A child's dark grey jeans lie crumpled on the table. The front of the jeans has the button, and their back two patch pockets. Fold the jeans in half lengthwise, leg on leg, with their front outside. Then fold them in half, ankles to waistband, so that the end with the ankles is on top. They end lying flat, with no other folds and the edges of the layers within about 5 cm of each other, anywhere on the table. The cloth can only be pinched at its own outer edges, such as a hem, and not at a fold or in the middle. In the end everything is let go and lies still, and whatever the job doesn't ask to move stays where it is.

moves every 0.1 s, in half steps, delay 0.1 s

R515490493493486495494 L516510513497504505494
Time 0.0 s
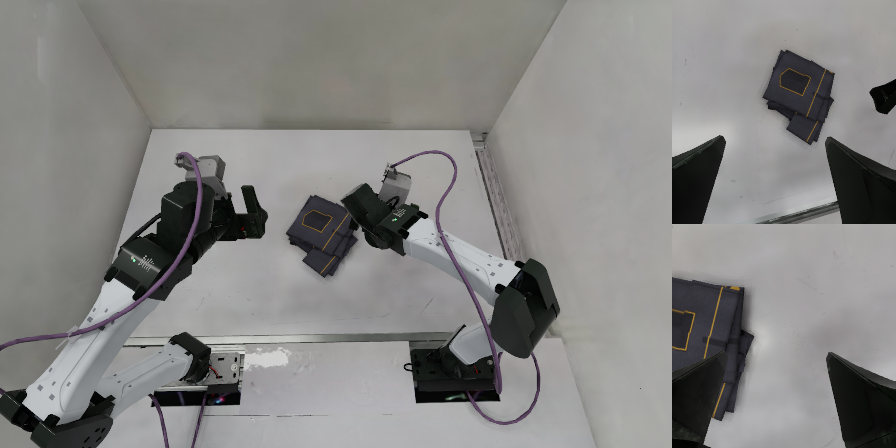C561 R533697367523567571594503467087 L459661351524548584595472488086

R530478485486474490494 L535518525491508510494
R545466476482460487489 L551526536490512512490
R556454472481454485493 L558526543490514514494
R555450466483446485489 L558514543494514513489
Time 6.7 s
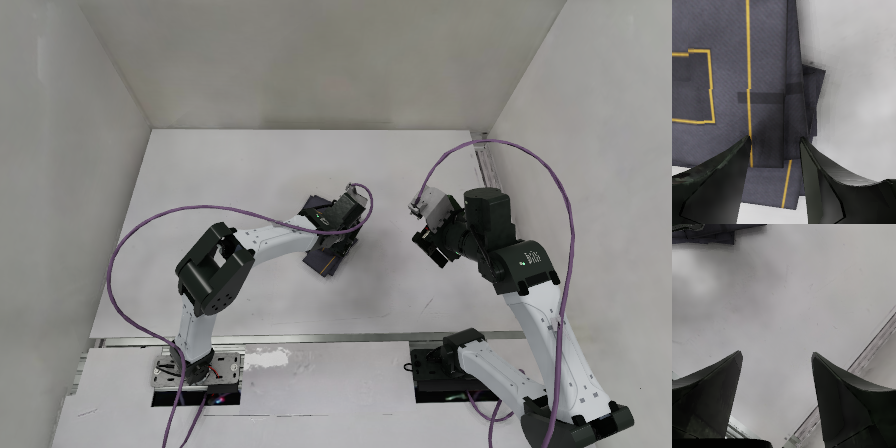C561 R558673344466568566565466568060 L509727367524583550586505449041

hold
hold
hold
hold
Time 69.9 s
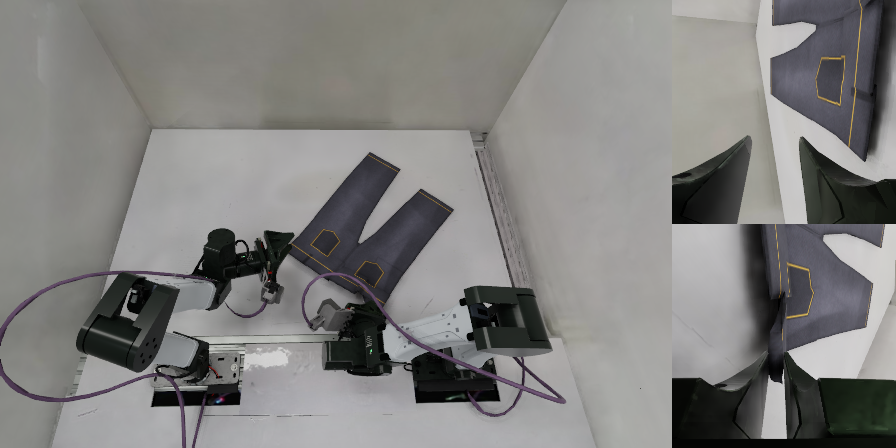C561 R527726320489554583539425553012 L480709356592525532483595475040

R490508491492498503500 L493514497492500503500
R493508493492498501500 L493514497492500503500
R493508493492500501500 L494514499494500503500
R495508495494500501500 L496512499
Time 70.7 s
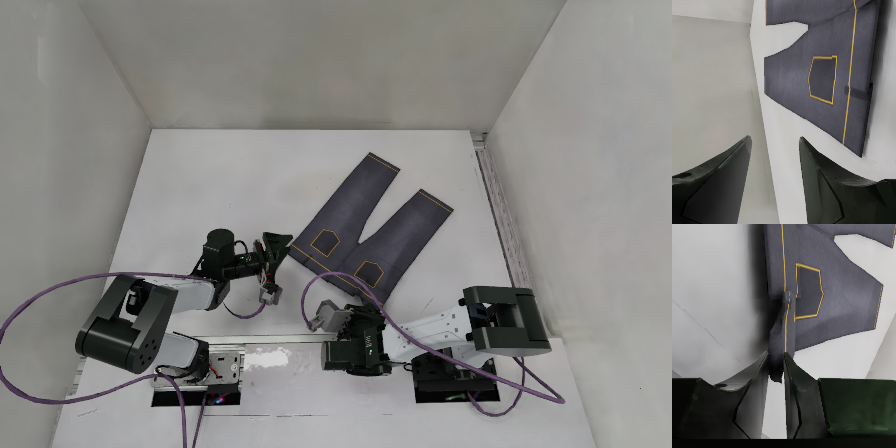C561 R526727319488557582539427556012 L480710356591527531481594472040

R496498501
R496496501
R496496501
R496496501
R496496501
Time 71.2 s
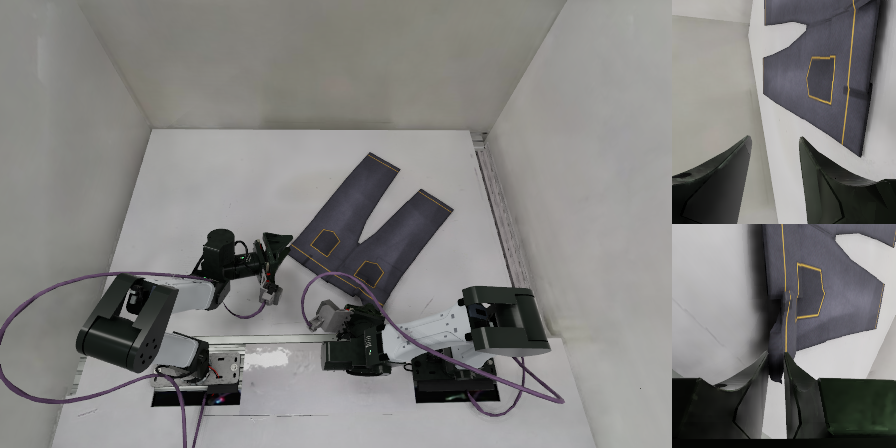C561 R526727319488557581540427556012 L480711355591528531481594471040

L500496502
L500496502
L500496502
L500496502
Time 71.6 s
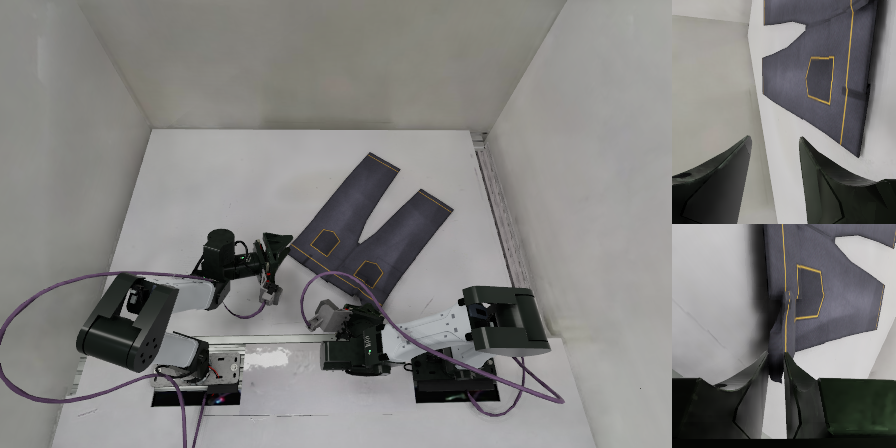C561 R525727319488557581540428556012 L480711356591528531481594471040

L502496502
R502500502502500498521 L501496506489490496500
R502500502500500498521 L502498510474480490500
R506484485500500498516 L500500514463472488500
R507466470 L499498518457464485500
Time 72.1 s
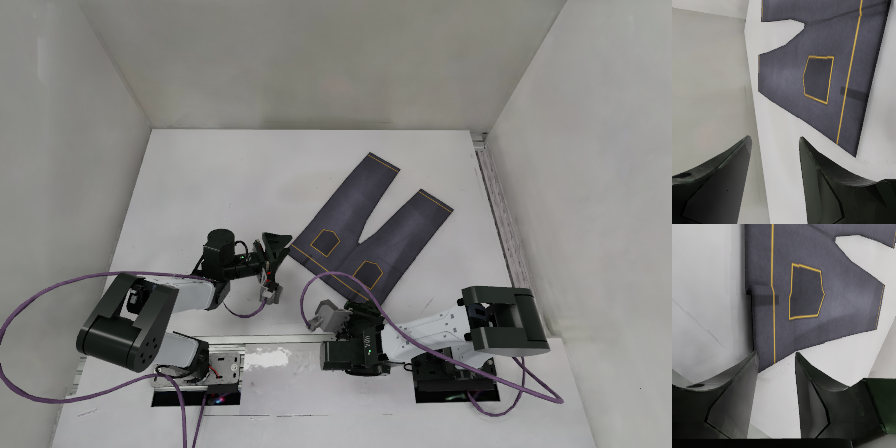C561 R526727319488557581540428556031 L479712356590529533485591462040

R507452470 L499494520457462485500
R513444480 L498492523455458483500
R518446511503510506500 L496494525453458484500
R517452532504516512500 L496496525451456484500
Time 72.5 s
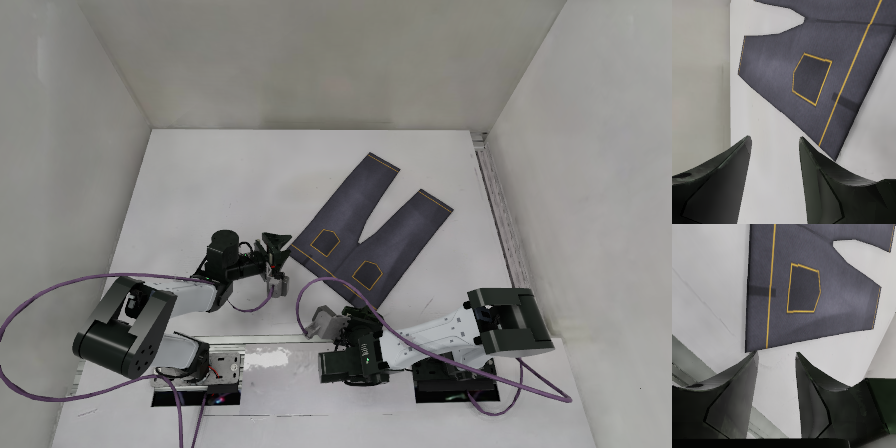C561 R524720315487557581540428557031 L479713357586530540497582443040

R513464555505522517500 L496498525451456484500
R510472571508526521500 L496500523451456484500
R503476581508526523500 L496500523451456484500
R496480582508524525500 L493498521451456484500
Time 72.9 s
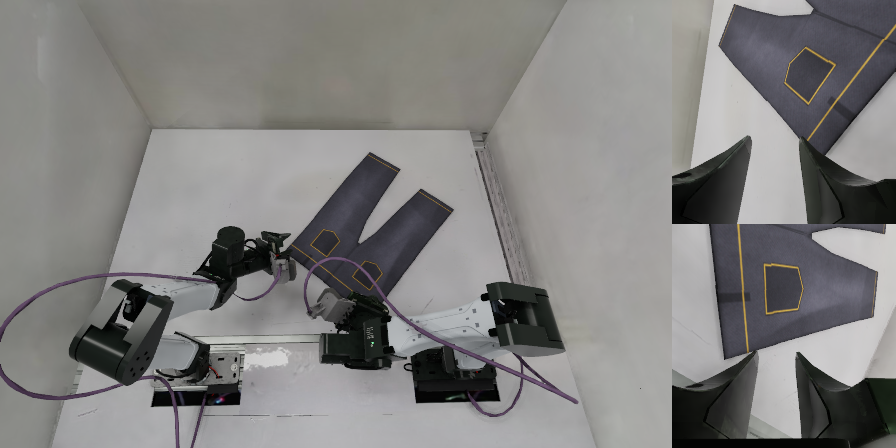C561 R526717323493557582553432551031 L479714360581535547513567427040

R494482584510524525505 L495496521451456484500
R494486584510522525505 L495496519451456484500
R494486582508522525505 L497496517451458484500
R491488581509522527500 L497498517451458484500
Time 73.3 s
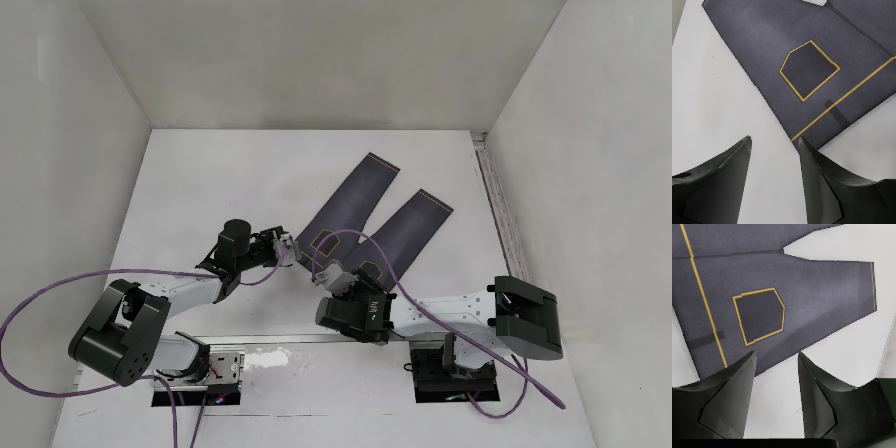C561 R526715337500553585569439538036 L479715363574542553533545417040

R491492581506520525500 L496500515451458484500
R485494580505520528500 L498502514451458486500
R481492580505520528500 L498508512449458486500
R475488583505520532500 L498510511449458486500
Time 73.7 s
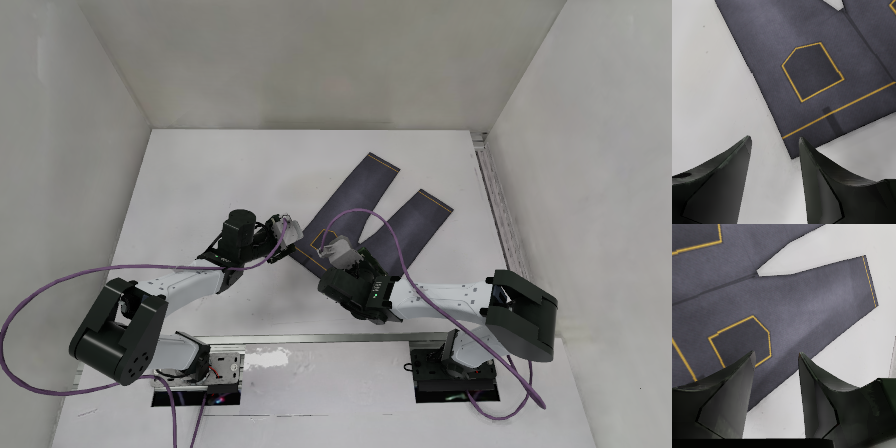C561 R526715349507551586580445526037 L478715365568549555550524417040

R474486584505520532505 L497510509449458486500
R478488585505520532505 L498508511449458486500
R480488585505520532505 L498508511449458486505
R479488583506522534500 L498506511449458486505
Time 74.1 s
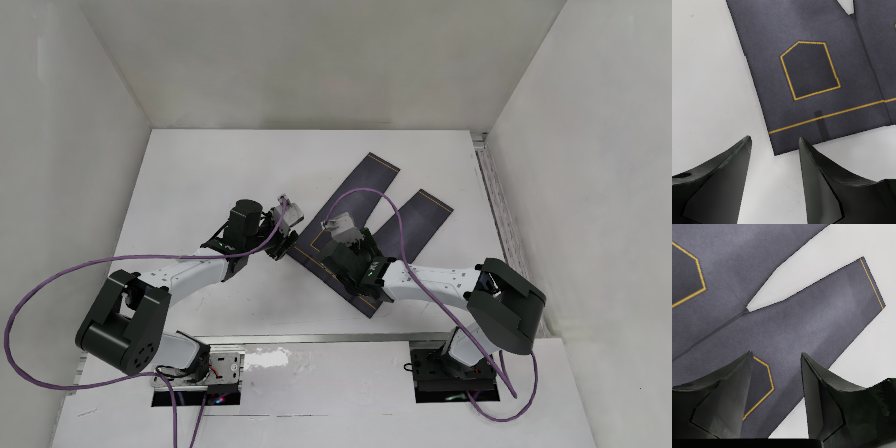C561 R525714361512550586588454514042 L479716366562557553564501423043

R479488583506522535500 L497508509451458486500
R480488585506522535500 L495508509451458488500
R482492584508522535500 L491514510456460489500
R484494584508524535500 L491520510458462491500
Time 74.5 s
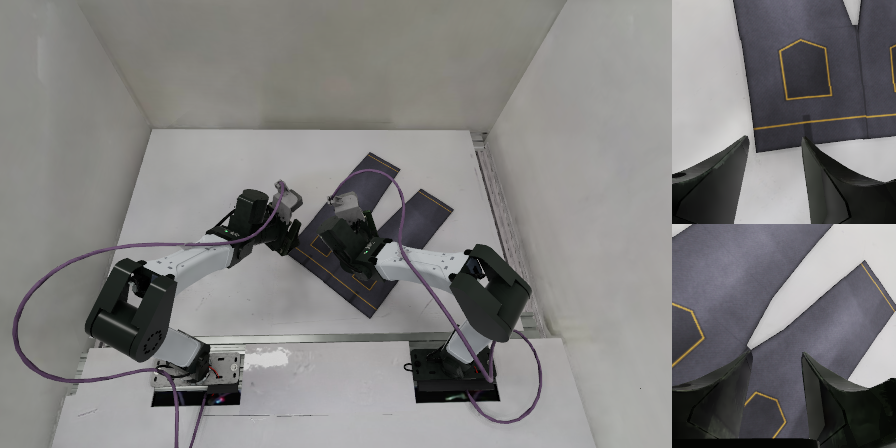C561 R524713373517550585594465502042 L479718367558565549575481436044

R484498584508522535500 L493532507470470493500
R484498584508522533500 L495540507481480497500
R486498586508522533500 L495528507492486499500
R486498586508522533500 L496512511500490500500
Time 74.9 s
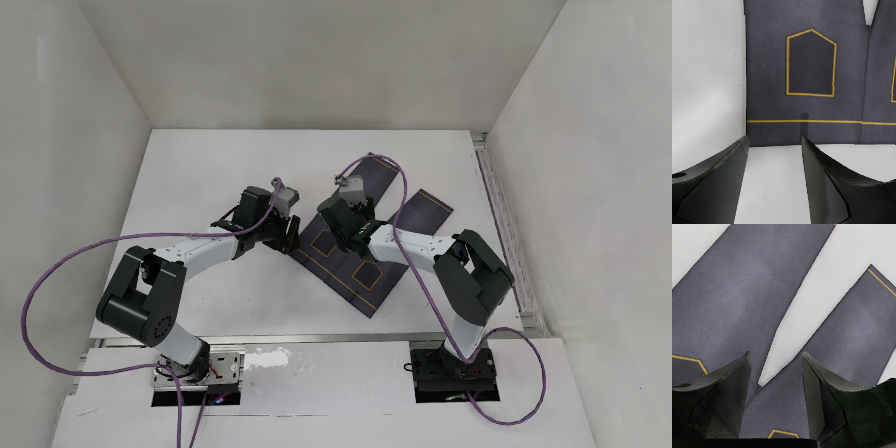C561 R522713385522550584597477489042 L479724366555570545579472445044

R488498585506522534500 L496500513504492499500
R492500585505522532500 L496498513506494499500
R494502582505522530500 L496500511504494501500
R495506578503522528500 L495500509504494501500
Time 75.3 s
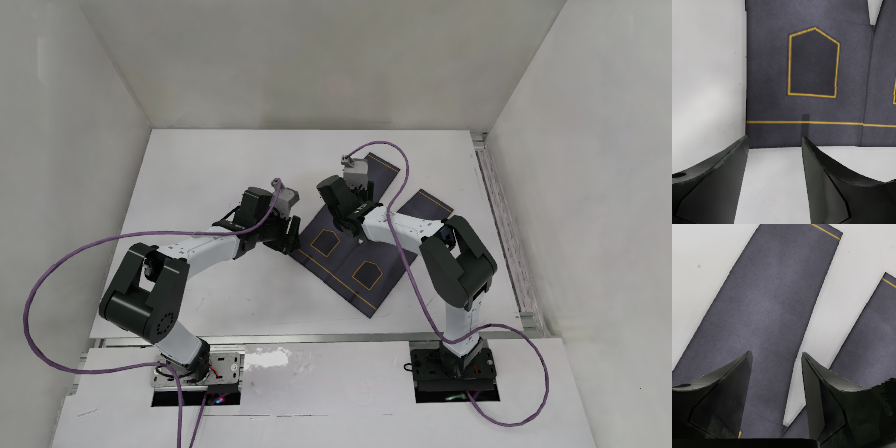C561 R521713397525550583597489477042 L479723367555570546579472446044

R497510576503522528500 L495502507504494501500
R497510576501522528500 L496502503
R501510577501524528500 L498504500
R501510577501524528500
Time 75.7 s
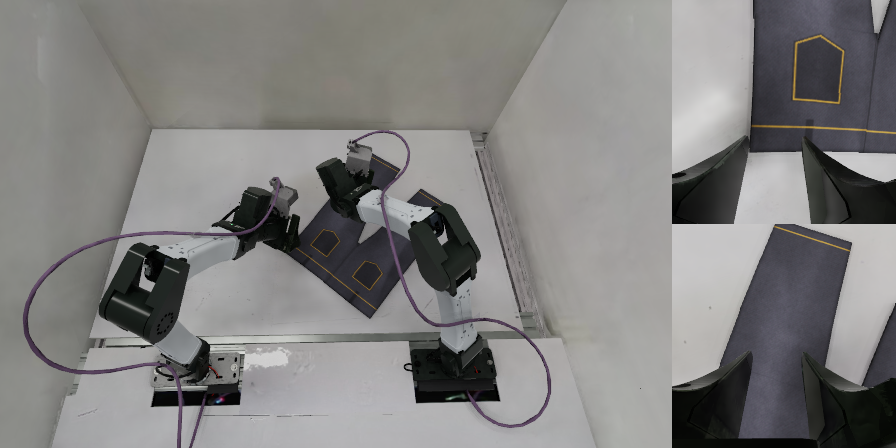C561 R520714411529552580593503464042 L478724368554569548581474448044

R502510575500524526500
R502512573500522526500
R504514570500522524500 L501500496
R505516564500522524500 L501500496
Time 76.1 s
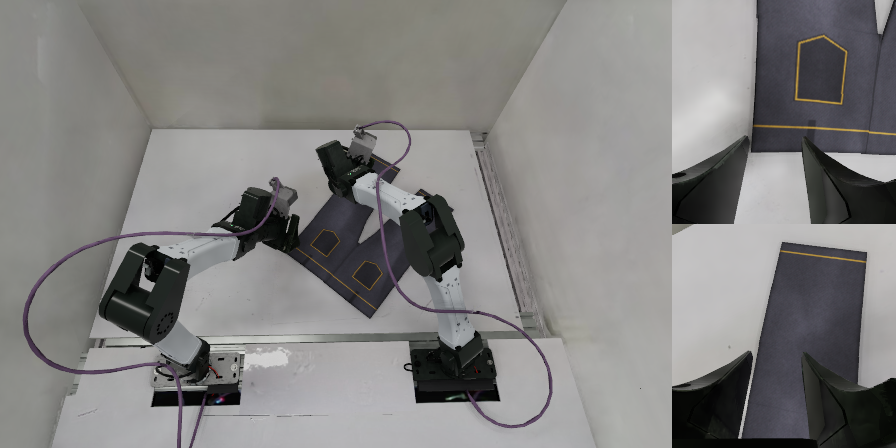C561 R519714422532553578588513455042 L478724368553569549581474448044

R505516544497516519500 L501498496
R508520533497514517500
R506524525496510513500
R505522528498510512500
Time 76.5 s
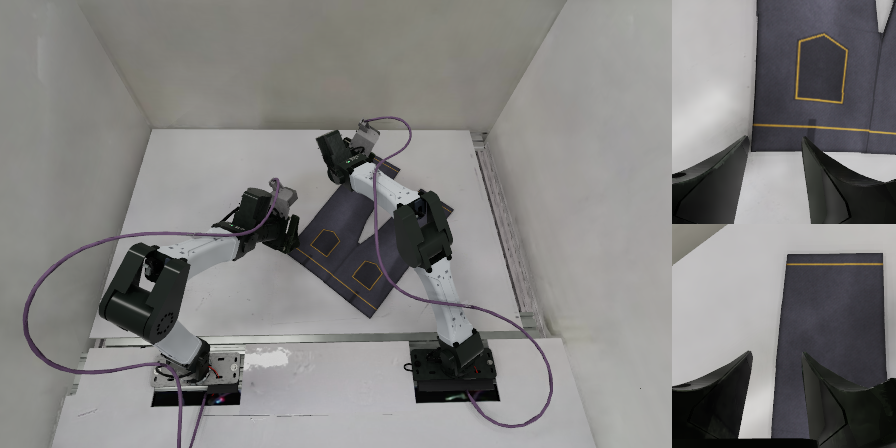C561 R519716428535555576583520448042 L478724368553569549581474448044

R506520521498508511500
R509520515497504507500
R510520511
R508518511
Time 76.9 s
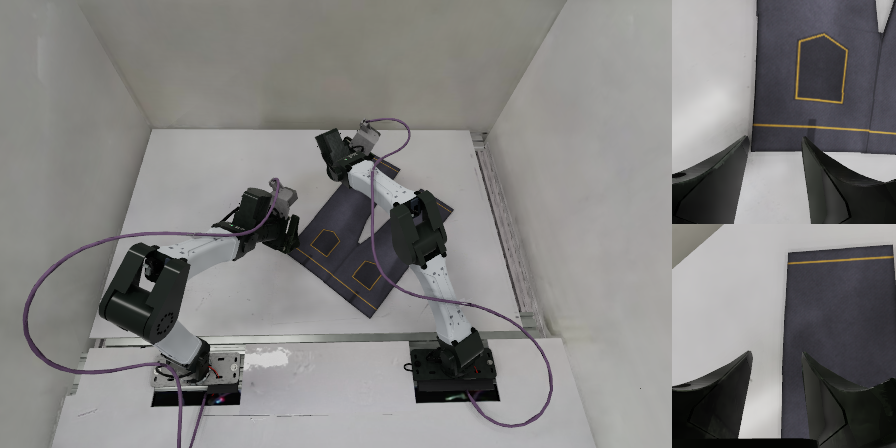C561 R519719430536557574580522445042 L478724368553569549581474448044

R506520513
R506522513
R507520515
R505512515
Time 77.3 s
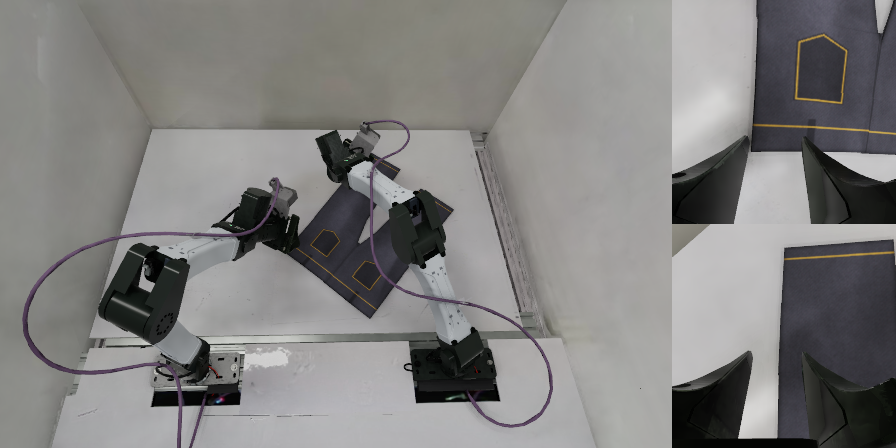C561 R519722430536558573581520444042 L478723368554569549581474448044

R505506515503500506500
R504504513503500506500
R504502513503500506500
R504502513
R504502513
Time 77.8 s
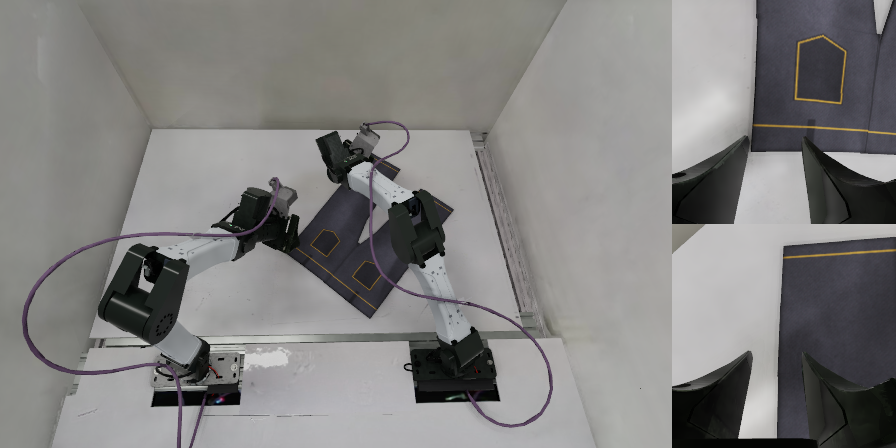C561 R519722431536558574580522444042 L478723368554569549581474448044

R504504512
R503504508
R500504502
hold
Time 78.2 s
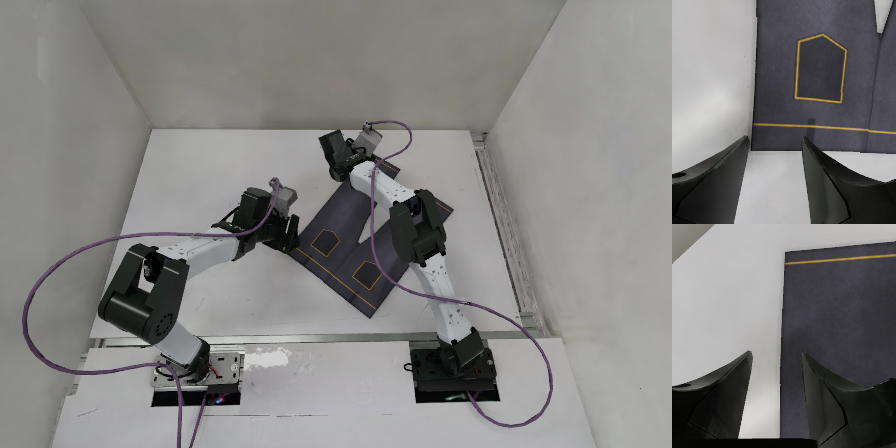C561 R520722433535557574579524444042 L478724368553569549581474448044

R497502496
R499504496
R499504496
R499504496
R499504496
R501504496
R501504496
R501504496
R499518496500502498500 L502514510500506500500
R498528498500504498500 L501524516500508500500
R496532499500506498500 L503528518500510500500
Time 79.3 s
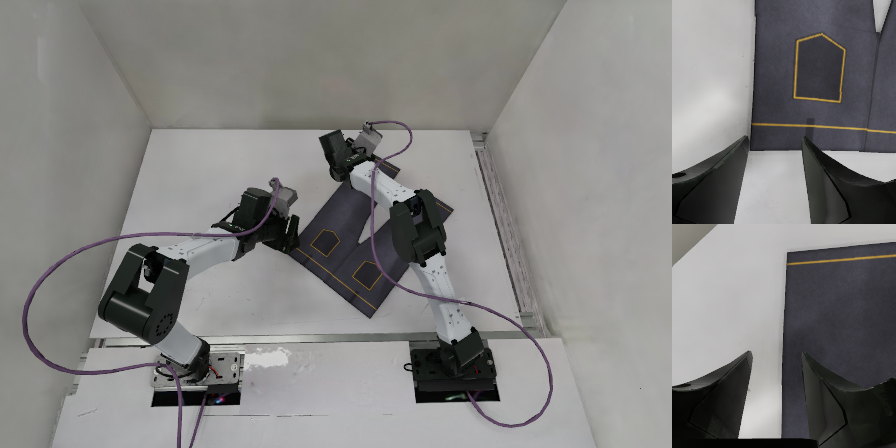C561 R520723432535558574580524444042 L479724367555569547580473447044

R496532503500506498500 L500532524500510500496
R497522505502508500500 L501524530504508499500
R495504509506508501500 L504514536508508499500
R496486511509508503500 L506504535510506498500
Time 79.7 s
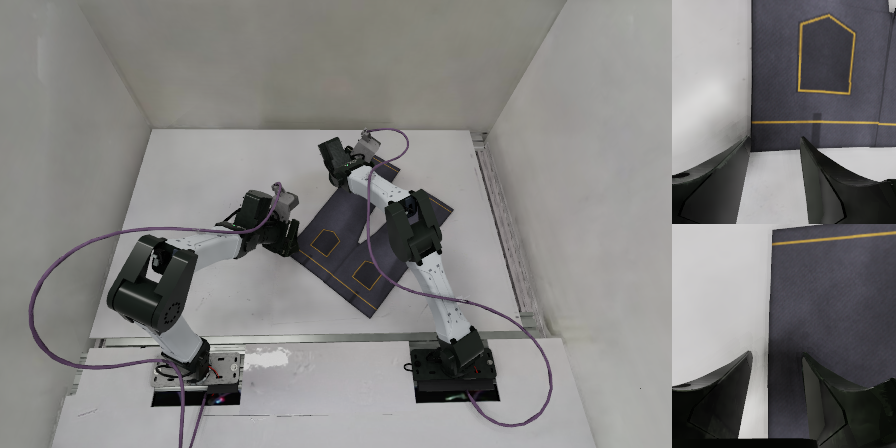C561 R520732431536560571579520442042 L478730366555572542579471445041

R494480511511506502500 L506500535512504498500
R496484511510506500500 L506500537512502496500
R496484511510506500500 L504498538512502496500
R496490511508506501500 L504504534510500498500
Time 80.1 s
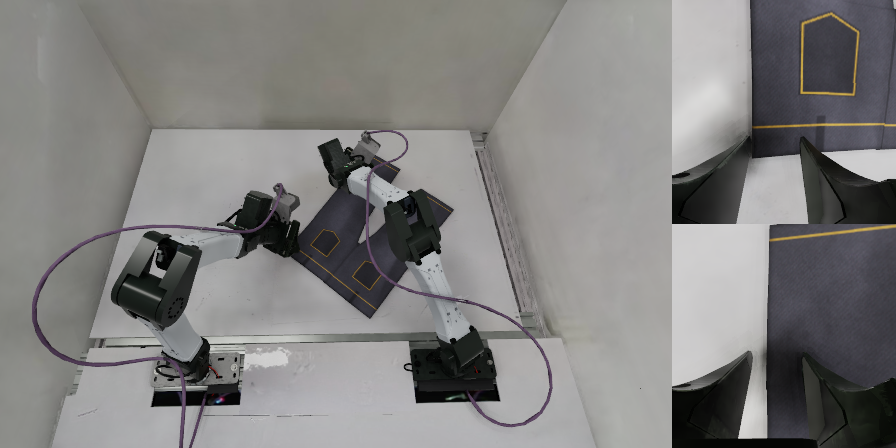C561 R520732432537560571579521442042 L478732367556571542578471444041

R495492509508504501500 L503506530508500499500
R495492509508504501500 L503502528508500499500
R495492509508504501500 L502502526508500499500
R495492509508504501500 L500500524508500499500
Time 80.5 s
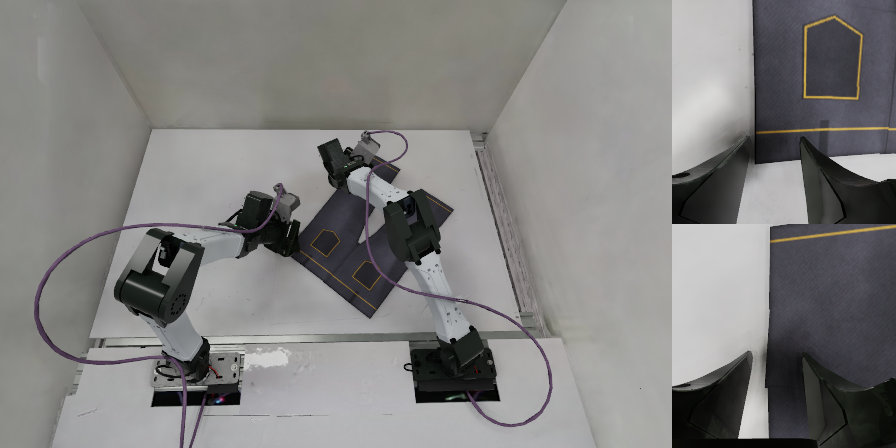C561 R520732432537560571578522442042 L479732368557571542578472444041

R497492507506504499500 L500500524508500499500
R497492507506504499500 L500502522506500499500
R497492507506504499500 L500502522
R497492507506504499500 L499502518
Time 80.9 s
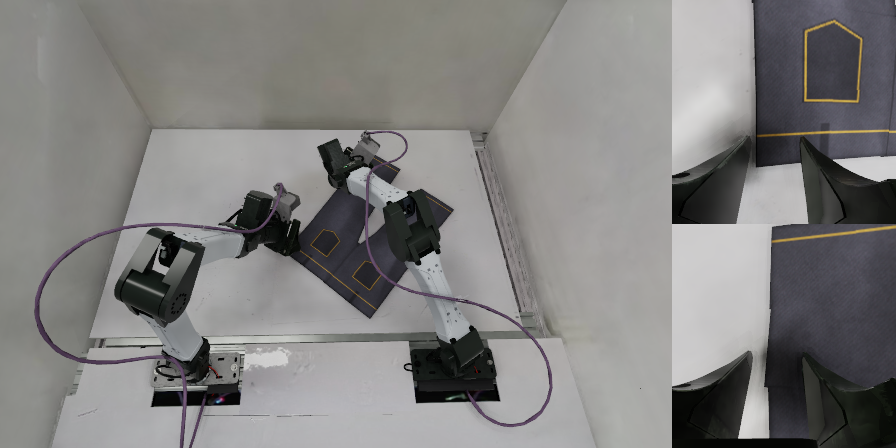C561 R520732432537559572578522441042 L479733369557570543578472443041

R497492507 L501496516
R497492505 L505488515506502499500
R499494504 L506488513
R498494502 L506490509
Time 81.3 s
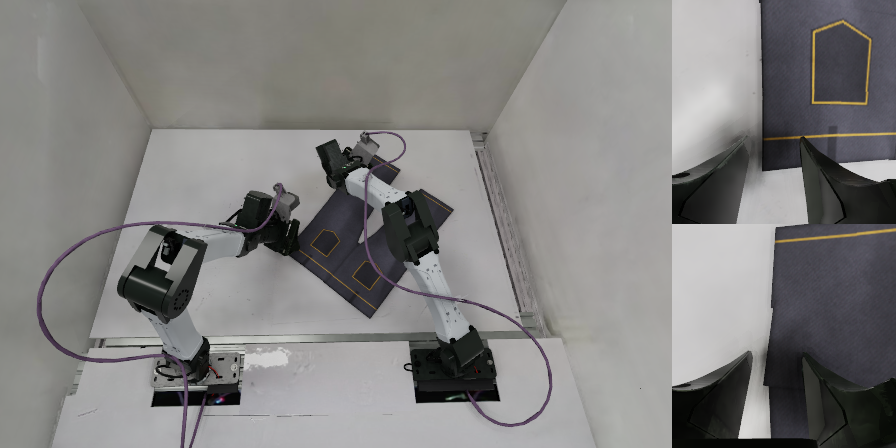C561 R520732433539558572577522441042 L479733371557569544577473442041

R498494502 L503496504
R498494502
R498494502 L499502496
R498496500 L499502496
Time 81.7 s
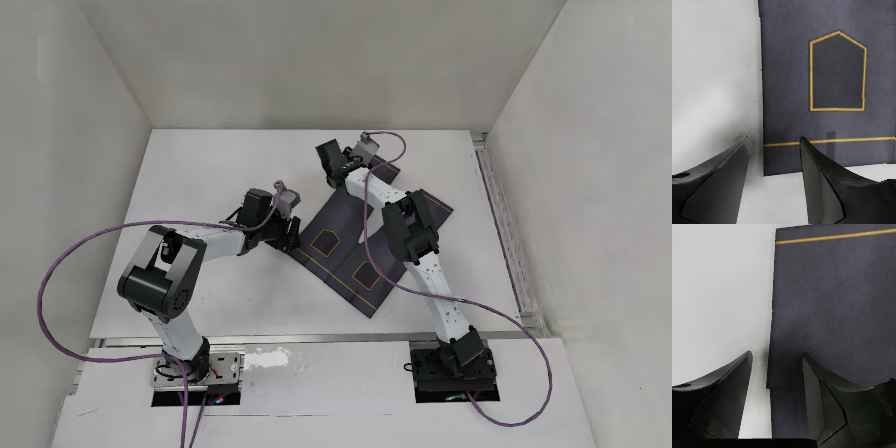C561 R520732433539557572577523441042 L479732372557569545577473442041

L499502496
L499502496
L499502496
L499502496
L499502496
hold
R500498500500500502460 L500502498498498500460
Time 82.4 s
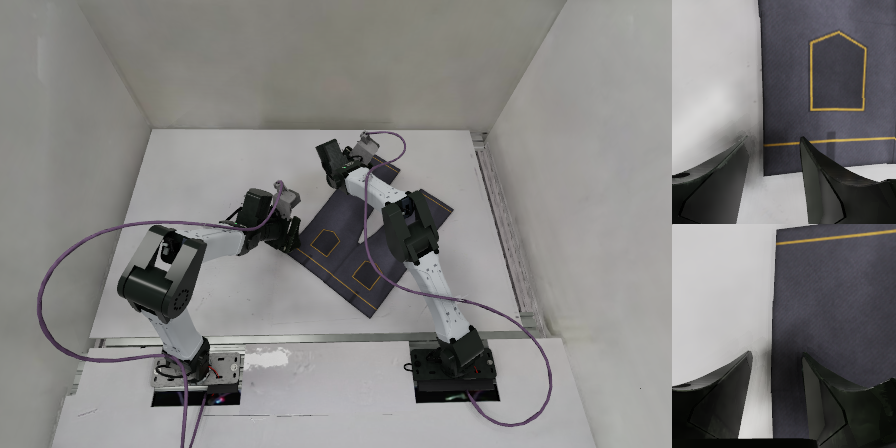C561 R520732433539557572577523441036 L479732372557569545577473442034

R500498500500500500460 L500502498498498500460
R500498500500500500470 L500502498498498500473
R500498500500500500490 L500502498498500500491
R500498500500500500490 L500502498498500500491
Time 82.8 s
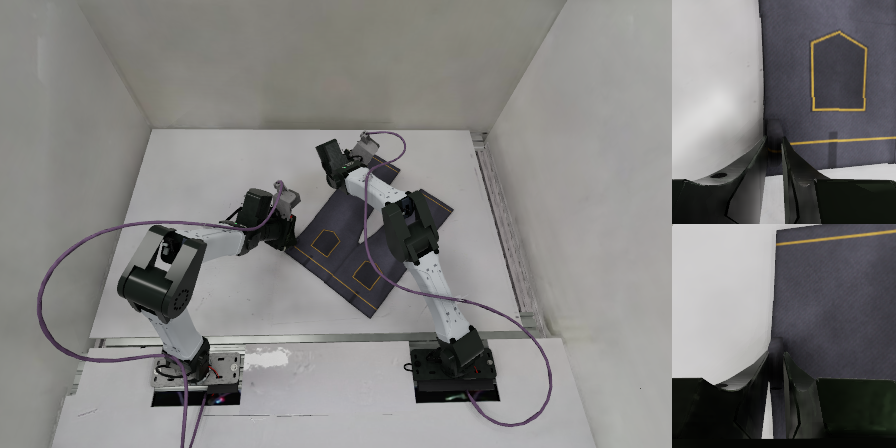C561 R520732433539557572577523441011 L479732371557569544577473442010

R500498500500500500490 L500502498498500500491
hold
hold
hold
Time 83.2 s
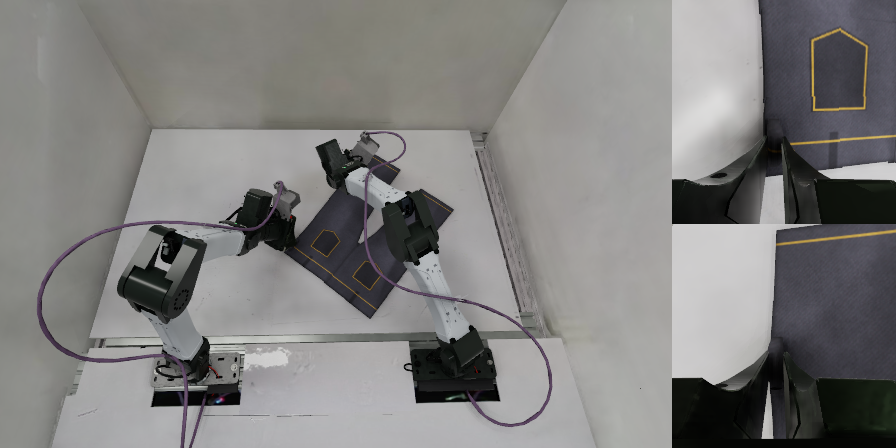C561 R520732433539557572577523441011 L479732371557569544577473442010

hold
L500500500500500500517
L500500500500500500517
L500500500500500500516
hold
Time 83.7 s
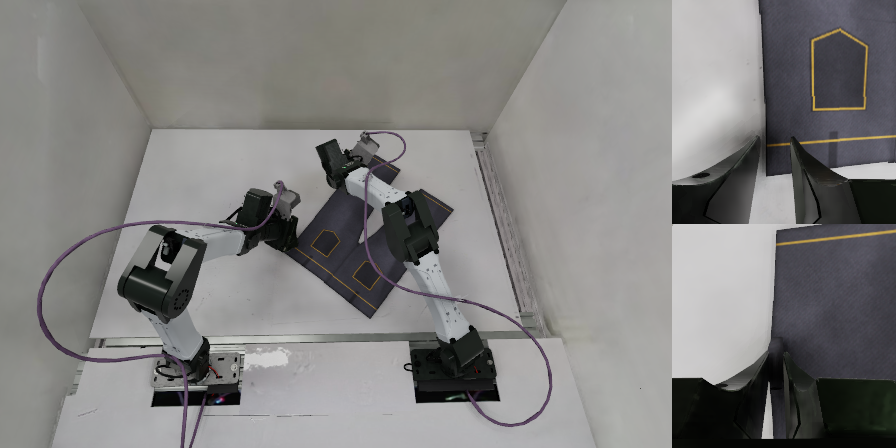C561 R520732433539557572577523441011 L479732371557569544577473442026

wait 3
L500504500
L500506500
L500506500
hold
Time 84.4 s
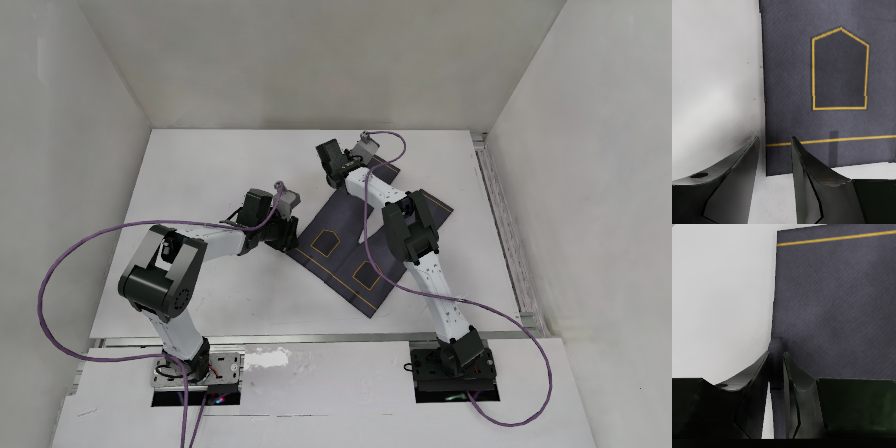C561 R520731433539557572577523441011 L479733371557570543577473443026

hold
hold
hold
L500500502502500500474
L500500502502500500474
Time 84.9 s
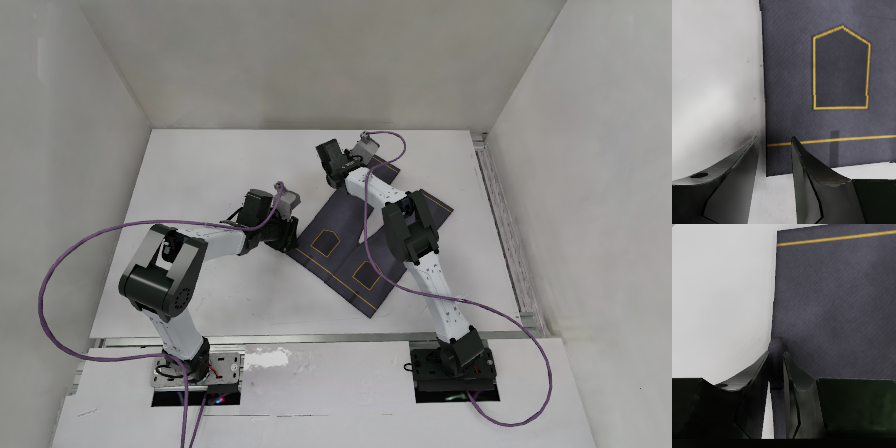C561 R520731433539557572577523441011 L479733371557570543577473443014

L500500502502500500484
L500500502502500500489
L500500500502500500489
L500502500500500500489
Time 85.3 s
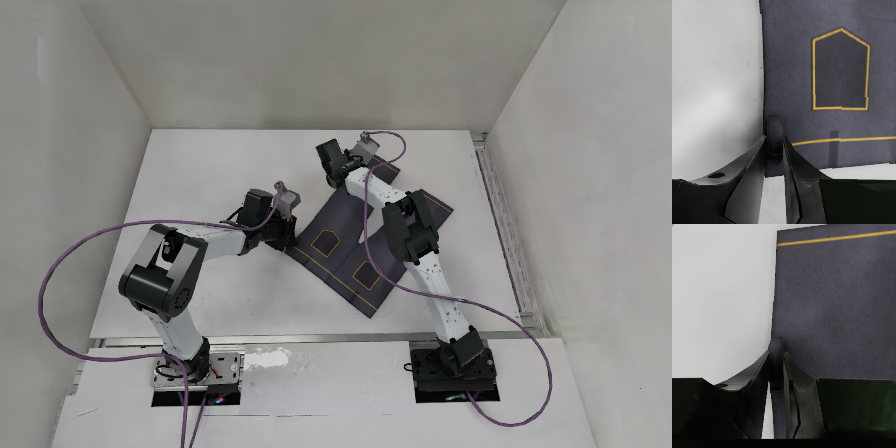C561 R520731433539557572577523441011 L479733371557569544577473442012

hold
L497504496
L497502496
L497502496
L499502496
L499502496
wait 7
R502478498501498504509 L499482496503500504509
R503456495503498506500 L501460494505500505500
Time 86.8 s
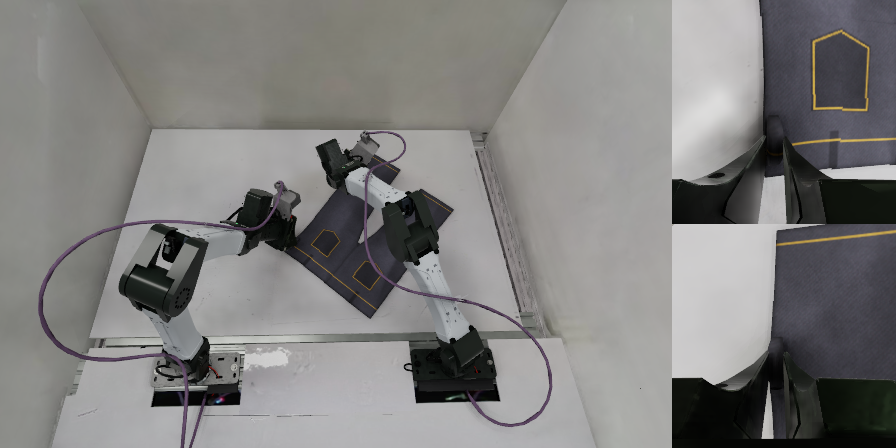C561 R520732433539557572577523441011 L479733372557569544577473442012

R509436490504498510500 L505442491507500507500
R514418486504498512500 L509422492512498508500
R521408478504498513500 L517416493514500510500
R524408476505498515500 L519416493514498510500
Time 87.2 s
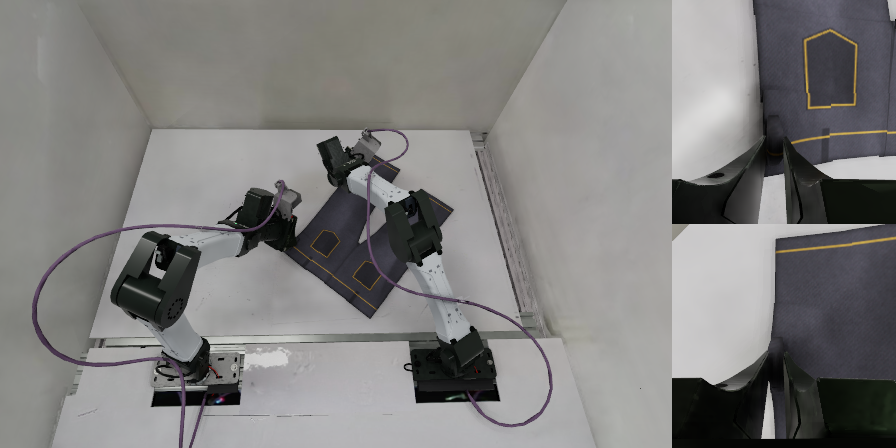C561 R520722431536557574577526442011 L480726368555570545577478441012

R535424470505498515500 L523418494514498512500
R543436468503498516500 L523420492514496512500
R549446467503500516500 L527422489514496510500
R550444471505500515500 L528424487514494510500
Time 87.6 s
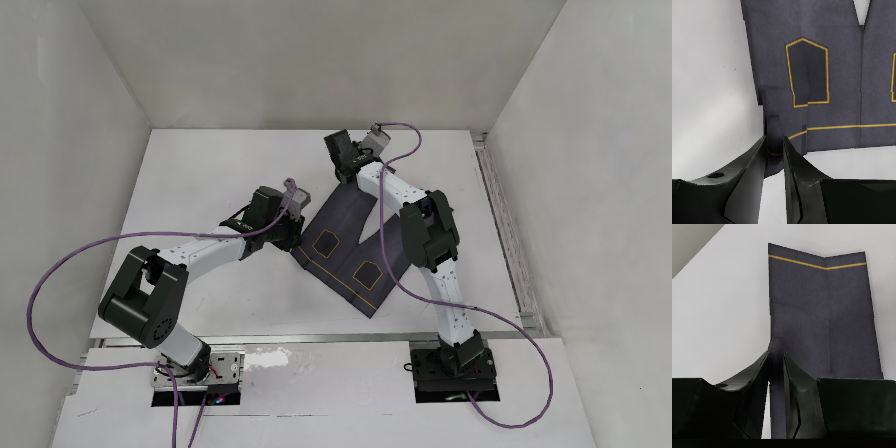C561 R524714426533559574576529442011 L484719365553571547577484438012

R550444471507500517500 L530426487514492510500
R547446468509498517500 L532426484513492508500
R549450467509498519500 L534428484515492508500
R551454467509498519500 L534432482515490508500
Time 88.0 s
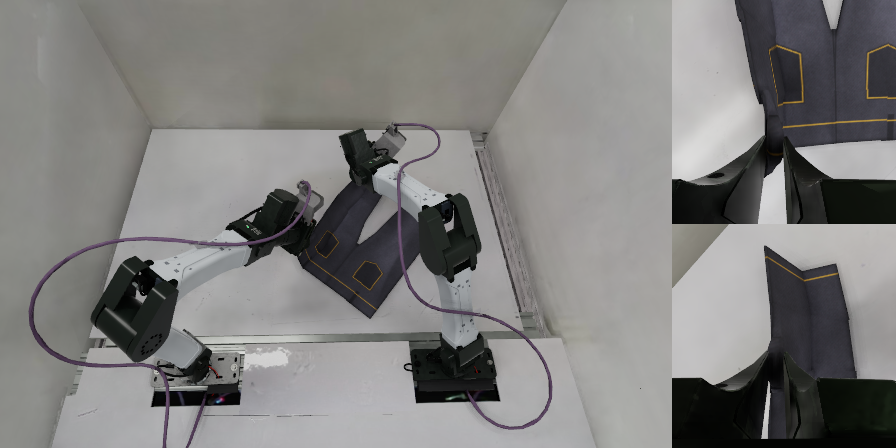C561 R531707419531559574575534442011 L490712360550572549576491436012

R551460467509498517500 L535434482515490508500
R553464465509498517500 L537436482517490505500
R553470463509498517500 L537438482517490505500
R552474461509496517500 L537440482517488505500
